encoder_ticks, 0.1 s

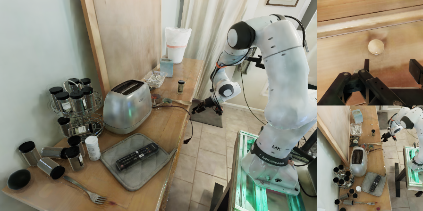R joints -35 38 -22 -126 95 123 -138, 401 -355 150, 69 26 -68, -15 97 21, 65. Camera 236 610 795, 36 -76 -54, -89 -45 5
1651,2484,1802,613,3124,3445,475,65

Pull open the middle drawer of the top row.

1656,2558,1826,684,3152,3460,484,64
